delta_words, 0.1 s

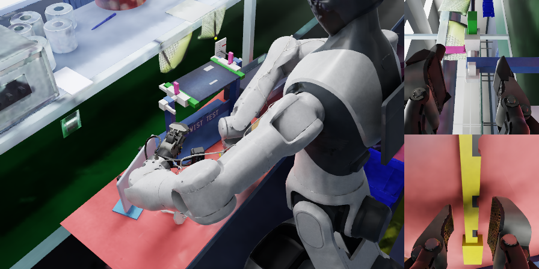R 107 1124 959, -2 100 3, -97 -1 -22, 34. L -64 842 881, 41 0 91, 0 100 0, 44. Camera 1140, 0 69 72, 100 0 0

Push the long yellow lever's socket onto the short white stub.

R right 1 down 3 tipright 1 close 34 L right 0 close 1
